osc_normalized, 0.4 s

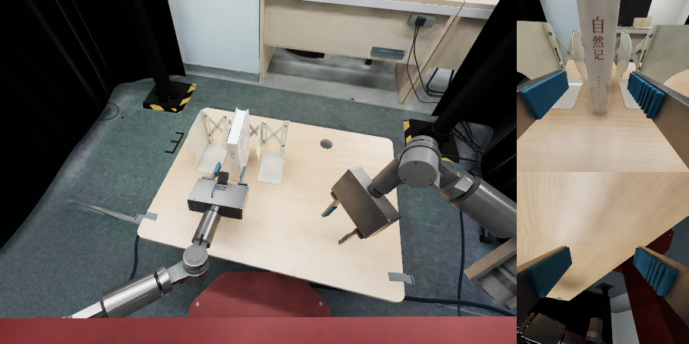R 305 -206 111, -13 31 -94, -92 -39 0, 74. L 484 84 125, 95 -18 -27, -19 -98 -1, 71. Base. Head 0 56. Camera 60 1 748, 55 0 -83, 0 -100 0

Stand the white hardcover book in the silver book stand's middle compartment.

[0.000, 0.000, 0.000, 0.000, 0.000, 0.000, -1.00, -0.040, -0.009, 0.142, -0.016, -0.005, -0.003, -0.95, 0.000, 0.000, 0.000, 0.000, 0.000]
